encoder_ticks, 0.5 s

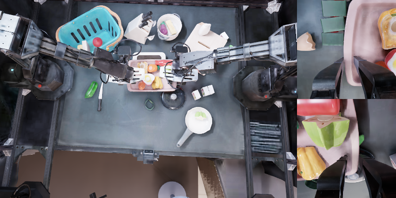R joints -1 10 22 0 57 92, -1 -98 50, 0 1 -100, -5 -100 -1, 17. L joints -5 11 23 12 59 -109, 0 108 51, 19 1 -98, 12 -99 1, 16. Camera -243 5 866, 19 1 -98, 5 -100 0
2035,2161,2295,2048,2696,3095,17,1988,2169,2306,2188,2714,803,16

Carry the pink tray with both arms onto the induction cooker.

2029,2168,2301,2047,2688,3087,39,1994,2175,2310,2195,2711,795,39
